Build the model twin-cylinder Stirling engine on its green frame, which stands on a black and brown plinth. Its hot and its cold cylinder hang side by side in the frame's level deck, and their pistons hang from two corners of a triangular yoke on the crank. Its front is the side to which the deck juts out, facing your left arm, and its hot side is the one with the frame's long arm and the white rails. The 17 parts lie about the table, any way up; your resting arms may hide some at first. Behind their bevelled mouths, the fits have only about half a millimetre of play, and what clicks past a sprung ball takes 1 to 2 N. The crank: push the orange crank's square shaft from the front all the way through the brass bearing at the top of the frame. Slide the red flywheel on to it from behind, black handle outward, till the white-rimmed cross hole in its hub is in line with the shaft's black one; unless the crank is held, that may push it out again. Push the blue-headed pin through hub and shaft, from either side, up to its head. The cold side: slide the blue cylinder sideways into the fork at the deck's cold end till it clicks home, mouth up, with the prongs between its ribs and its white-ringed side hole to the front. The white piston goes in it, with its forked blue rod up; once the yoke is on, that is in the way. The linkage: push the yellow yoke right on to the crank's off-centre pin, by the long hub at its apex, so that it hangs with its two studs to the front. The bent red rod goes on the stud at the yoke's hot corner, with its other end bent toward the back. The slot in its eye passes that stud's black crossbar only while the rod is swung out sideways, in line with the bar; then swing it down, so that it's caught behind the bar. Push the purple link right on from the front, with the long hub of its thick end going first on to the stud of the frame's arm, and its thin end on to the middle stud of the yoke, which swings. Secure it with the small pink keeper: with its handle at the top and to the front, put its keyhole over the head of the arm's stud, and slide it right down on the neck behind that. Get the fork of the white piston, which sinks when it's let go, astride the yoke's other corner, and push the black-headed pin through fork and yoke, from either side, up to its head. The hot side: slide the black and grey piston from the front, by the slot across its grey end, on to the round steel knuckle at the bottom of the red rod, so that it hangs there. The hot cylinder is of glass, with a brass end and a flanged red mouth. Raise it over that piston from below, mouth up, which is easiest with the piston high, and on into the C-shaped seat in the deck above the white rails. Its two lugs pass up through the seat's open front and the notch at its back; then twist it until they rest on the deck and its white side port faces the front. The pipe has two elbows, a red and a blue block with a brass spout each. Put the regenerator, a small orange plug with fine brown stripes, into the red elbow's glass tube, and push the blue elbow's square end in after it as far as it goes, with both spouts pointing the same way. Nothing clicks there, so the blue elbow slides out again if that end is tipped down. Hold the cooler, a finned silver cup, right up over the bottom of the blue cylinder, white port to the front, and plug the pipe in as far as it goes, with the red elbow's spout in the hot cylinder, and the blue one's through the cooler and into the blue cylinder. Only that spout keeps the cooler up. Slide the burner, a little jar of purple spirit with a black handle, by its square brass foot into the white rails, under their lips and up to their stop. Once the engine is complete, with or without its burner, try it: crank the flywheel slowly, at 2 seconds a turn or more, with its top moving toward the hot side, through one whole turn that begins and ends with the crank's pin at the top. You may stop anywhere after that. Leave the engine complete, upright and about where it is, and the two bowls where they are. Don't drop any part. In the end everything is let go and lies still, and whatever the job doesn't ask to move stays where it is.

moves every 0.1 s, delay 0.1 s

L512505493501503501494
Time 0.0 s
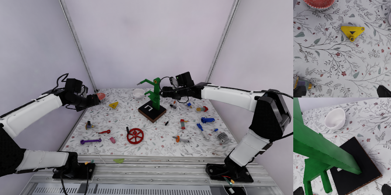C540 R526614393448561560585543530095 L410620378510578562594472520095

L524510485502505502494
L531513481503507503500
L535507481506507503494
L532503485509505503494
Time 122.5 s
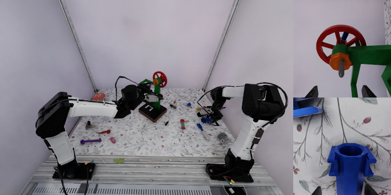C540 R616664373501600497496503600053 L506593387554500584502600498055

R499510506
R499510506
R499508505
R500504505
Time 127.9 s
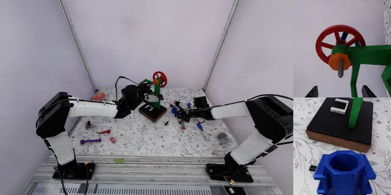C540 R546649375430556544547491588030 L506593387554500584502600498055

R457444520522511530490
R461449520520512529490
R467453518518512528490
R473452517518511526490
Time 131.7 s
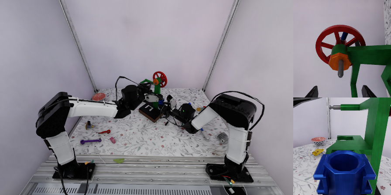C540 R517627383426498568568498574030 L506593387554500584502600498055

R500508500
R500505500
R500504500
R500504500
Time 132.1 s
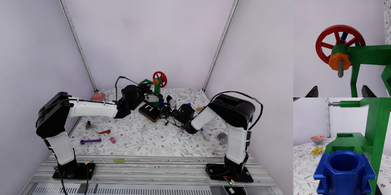C540 R517628383427499568568498573030 L506593387554500584502600498055

R500503500
hold
hold
hold
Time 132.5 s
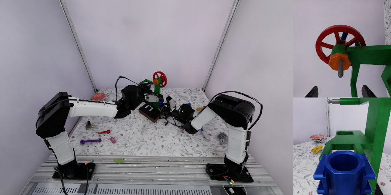C540 R517629383427500568568498573030 L506593387554500584502600498055

hold
R498500501
R497500502
R495499503
R495499504
R496498503
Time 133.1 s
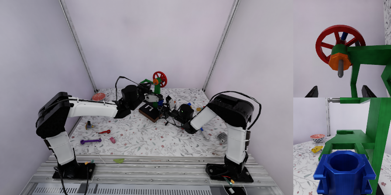C540 R516629384427500568568498573030 L506593387554500584502600498055

R498500502
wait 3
R496499503500499500490
R493500504
R491500507
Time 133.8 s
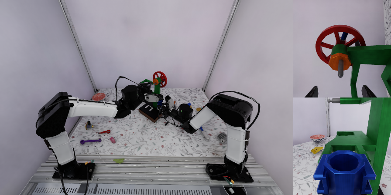C540 R515629385427500568568498573030 L506593387554500584502600498055

R491500509
R493500506
R494500505
R494501505
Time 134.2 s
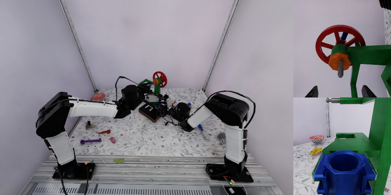C540 R513629387427500568568498573030 L506593387554500584502600498055

R494500505
R493500506
R494501505
R494501505
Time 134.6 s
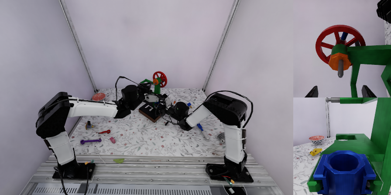C540 R511629389427500568568498573030 L506593387554500584502600498055

R496501503
R497501502
R498501501
R497500501
R497500501
R498501501
R498501502
R498500502
R498501502
R497501501
R498501501
R498500502
R498500502
R498500501499500499509 L488508503496498500500
R499500500500500500500 L475517506491496501500
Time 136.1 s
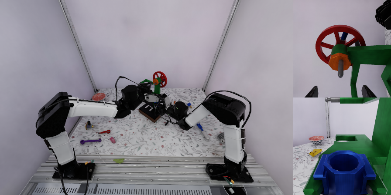C540 R510629389427500568568498573030 L506594387554501584502600498055

R500500500 L465525508487494501500
R500500500500500500528 L456522509485492500500
R500500500500500500528 L453515509485492497500
R501501499500500500518 L455514507485492497500
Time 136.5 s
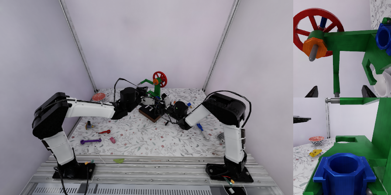C540 R510628390427499568568498573048 L498603389549513586498599486055

R503505496 L456518507484493497500
R504505493 L456523507484493498500
R506505491 L457526506483493499500
R508506489 L458526505483494499495
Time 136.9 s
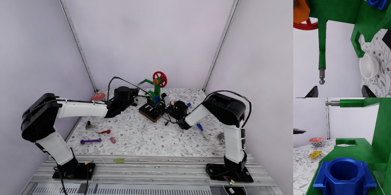C540 R510628390426498568568498574058 L485609392541524588501596473055

R511506488 L459524504483494498495
R512503488 L459524504483494498500
R515498486 L459525503483494498500
R518495484 L460526503483494498500
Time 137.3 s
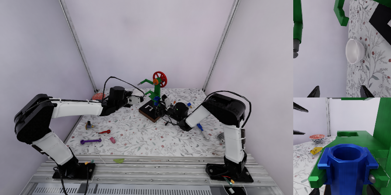C540 R511631388426501568568498574058 L472617395534538586504591459051

R520492482 L460527502483494499500
R515488485503499502500 L460526502483495499500
R510487489503499503500 L460526501483495499500
R507488493503499502500 L460526500483495498500
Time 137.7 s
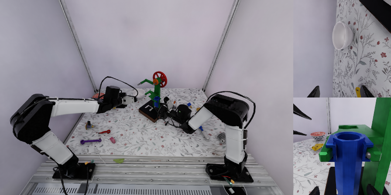C540 R514632384426502568568498574058 L460625398527551582508584446051

R507491494 L461526500483495498495
R507492494 L462527499483495498495
R507492494 L463528500482495499500
R506492495 L463530501482495499500
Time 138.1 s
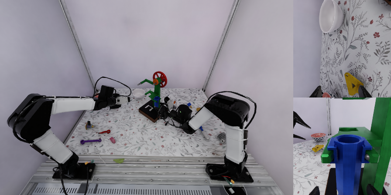C540 R515631383426501568568498574058 L447632400521562576513575435046

R504494498 L464531502482495499500
R503498500 L467527504483495499500
R502502500 L478517503487497498500
R501503500 L483511503490498498500
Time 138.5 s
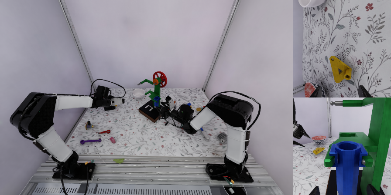C540 R516629383426499567567498574058 L434642401514573566518564425046

R500502500 L486510502491499498500
L486509503491499498500
L486509503492499499500
L489507502493500499500
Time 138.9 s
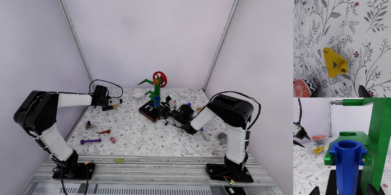C540 R516629383426499567567498574058 L429646401513578561521558421046

L492505501494500499500
L493504502495500499500
L493503502495500499500
L493503502495501499500
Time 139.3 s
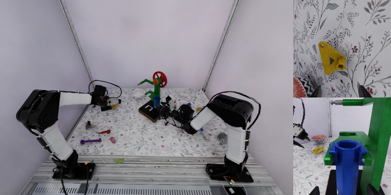C540 R516629383426499567567498574058 L426648402511581557523554419046

L493503502495501499500
L495501502497501499500
L498500501497502499500
L500499500498502499500
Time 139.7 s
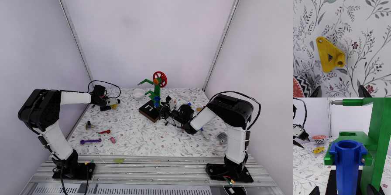C540 R516629383426499567567498574058 L424649402511583555524552418046

L500498500498502499500
L500498501
L500498501
L500498501
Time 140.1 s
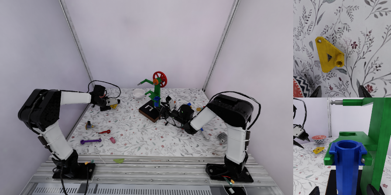C540 R516629383426499567567498574058 L424649402511583555524551417046

hold
hold
hold
hold
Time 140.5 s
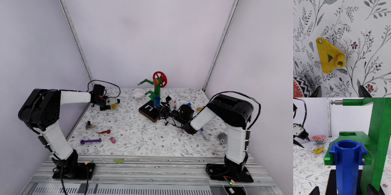C540 R516629383426499567567498574058 L424649402512584554523550417046

hold
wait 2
L503506506499493503500
L506513511497486507500
L508519516495480510500
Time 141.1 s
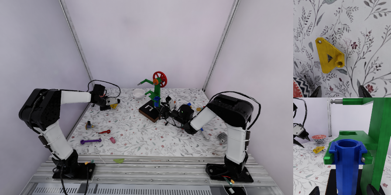C540 R516629383426500567567498574058 L424650403511584553524550417046

L509522514494477511500
L506521512494475512500
L501518510495475512500
L497513505497479510500
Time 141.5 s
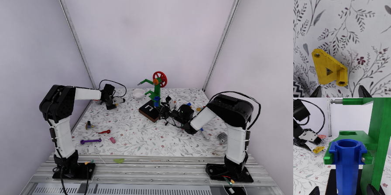C540 R516629383426500567567498574058 L428656410495587549533547418046

L494512501498484508500
L491510498499489506500
L493508500500493505500
L495505501501495504500
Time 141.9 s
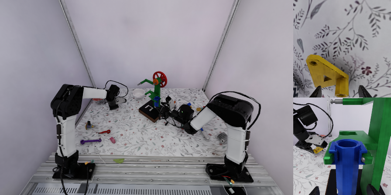C540 R516629383426500567567498574058 L428661412484588544541547422046

L496505502501496503500
L496504503502497502500
L497505504502497502500
L498506505502497502500
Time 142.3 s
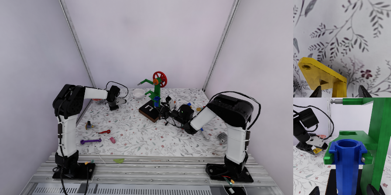C540 R516629383426500567567498574058 L427663412483589543541546421046

L499505505502498502500
L499502505503498502500
L498500504503498502500
L498500502502498502500
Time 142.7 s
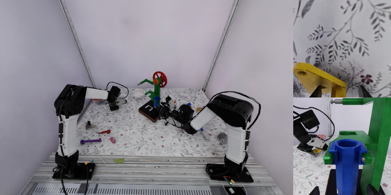C540 R516629383426500567567498574058 L427664413483589543541546421046

L498500502502498502500
L498500502502498502500
L498500502502498502500
hold
hold
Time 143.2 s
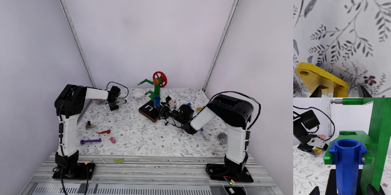C540 R516629383426500567567498574058 L427664414481588544541548422046

hold
L500500499500499500460
L500501498500500500460
L500501498500500500470
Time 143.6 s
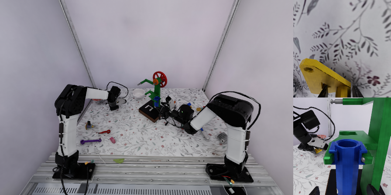C540 R516629383426500567567498574058 L426664414480587545542549424025

L500500498499500499481
L500500498499500499481
L501500498500500499481
L502500498
L501501498
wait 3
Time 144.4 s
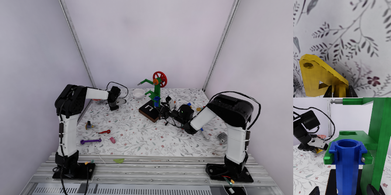C540 R516629383426500567567498574058 L426664414480587545542549424019

hold
L500500498
hold
hold
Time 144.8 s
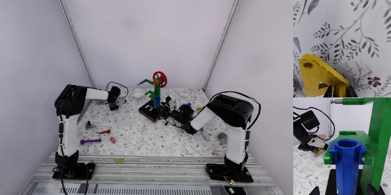C540 R516629383426500567567498574058 L426664414480587545542550424019

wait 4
L500491499
L501483499
L511477490498503497490
L522470483496506494490
L529466483497507491490
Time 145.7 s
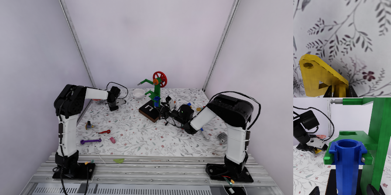C540 R516629383426500567567498574058 L426664411481589542542546422019

L537463481497509490490
L540465480497510489490
L541468478495510488490
L531473486498507490490
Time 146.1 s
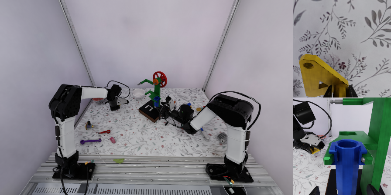C540 R516629383426500567567498574058 L435658403491593536539537416019

L532471486498507490490
L534468486498508489490
L540464482497509488490
L534466489499508489490
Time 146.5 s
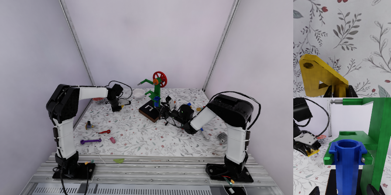C540 R516629383426500567567498574058 L442655396501596529536527411019

L535465489499508488490
L536466486498508488490
L541464481497510487490
L536467487499508489490
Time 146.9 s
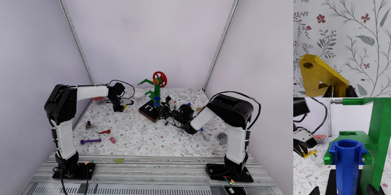C540 R516629383426500567567498574058 L450651390510597522532518407019

L536465485499508488490
L536465484498508487490
L541463479497510486490
L536466485499508487490
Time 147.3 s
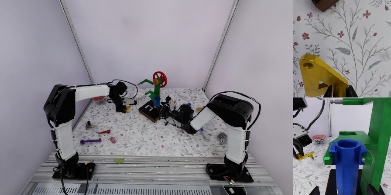C540 R516629383426500567567498574058 L459647383519597516526510404019

L537465484498509487490
L537465482497509486490
L542462478496510485490
L536467483498508487490
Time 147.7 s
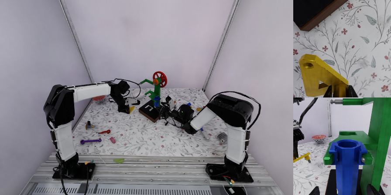C540 R516629383426500567567498574058 L467642377528596509520503402019

L537467480497509487490
L537465479496509486490
L542461475495510484490
L536466481497508486490
